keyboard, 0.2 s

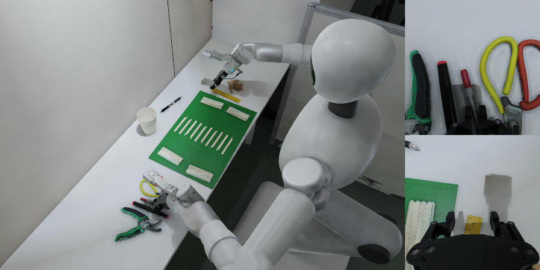R 60 1077 1144, -46 87 21, 36 -3 93, 48. L -186 1114 510, -58 76 29, 52 7 85, 10. Camera 1131, 0 80 60, 100 0 0

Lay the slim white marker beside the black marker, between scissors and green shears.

R> d2 f1 s3 i1 q7 l3 z2 L> e2 z13
